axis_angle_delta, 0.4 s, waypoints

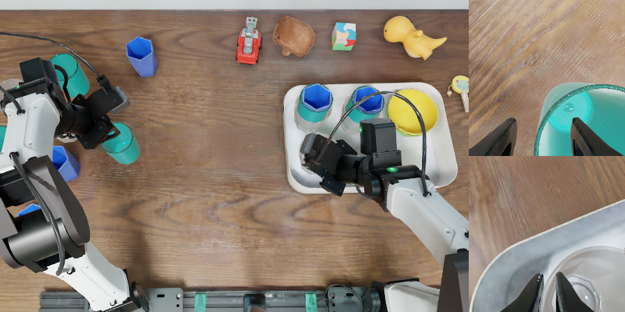R 293 -119 89, 34 61 -72, 91 -41 8, 11. L 377 320 95, 24 -33 -91, -78 -63 2, 38. Camera 35 51 906, 32 -1 -95, -1 -100 1

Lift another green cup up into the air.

right position: 0.0 0.2 -0.1; rotation: -0.87 -0.39 0.29 1.1; gripper: 0.0
left position: 0.1 0.1 0.1; rotation: -0.43 0.11 0.89 1.2; gripper: 0.0
